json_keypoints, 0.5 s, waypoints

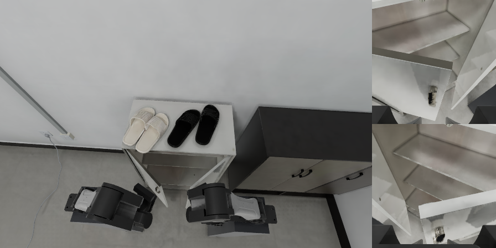R 87 -108 -94, 73 37 -57, 47 -88 4, 37. L 64 107 -87, 72 -41 -57, -49 -87 0, 37. Camera -112 -47 908, 52 1 -85, 5 -100 2
{"right": {"points": [-0.8, -152.4, -25.6, 73.8, -83.2, -95.2, 100.6, -133.2, -93.0]}, "left": {"points": [-22.2, 156.0, -19.5, 49.7, 82.1, -87.3, 77.7, 131.5, -87.5]}}

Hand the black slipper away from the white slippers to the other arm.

{"right": {"points": [-5.0, -174.8, 56.7, 62.6, -109.6, -21.5, 86.1, -149.3, -20.6]}, "left": {"points": [-22.2, 155.8, -19.5, 49.6, 81.7, -87.3, 78.1, 132.0, -87.4]}}
